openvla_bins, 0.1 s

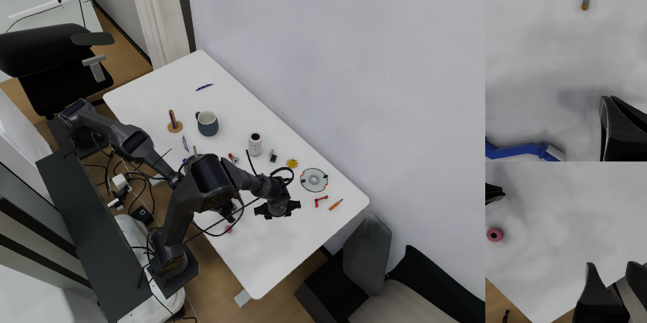R 115 175 1019, 10 43 89, 99 -16 -4, 35. L -34 173 1144, 50 26 82, 49 70 -52, 1. Camera 1095, 0 -55 -84

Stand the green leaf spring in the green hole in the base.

128 128 128 128 128 128 91 131 120 131 129 128 130 0
